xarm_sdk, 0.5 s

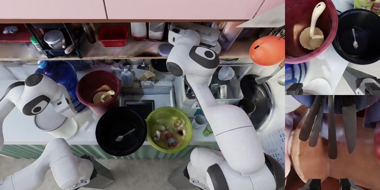R 504 -255 771, 89 -45 5, 45 89 -5, 23. L 288 377 406, 10 -18 -98, -86 -50 0, 78. Camera -135 -12 1233, 51 0 -86, 0 -100 0
right.set_servo_cartesian([504.1, -255.2, 771.3, -42.4, 85.9, -69.3])
right.set_gripper_position(251)
left.set_servo_cartesian([288.2, 377.0, 405.7, 179.8, -11.6, -59.8])
left.set_gripper_position(847)

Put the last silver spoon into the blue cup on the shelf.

right.set_servo_cartesian([460.7, -232.0, 785.1, -50.5, 86.1, -77.5])
right.set_gripper_position(268)
left.set_servo_cartesian([288.1, 377.3, 405.8, 179.8, -11.6, -59.8])
left.set_gripper_position(850)
